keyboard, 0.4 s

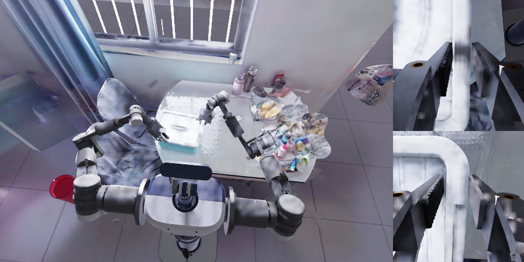R 65 1211 807, -9 96 28, 97 14 -17, 27. L -168 1222 686, 39 92 0, -21 9 -97, 21. Camera 1428, 2 85 52, 100 -2 0

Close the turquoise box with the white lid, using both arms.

R> a4 f3 x11 L> a3 f2 s1 x11
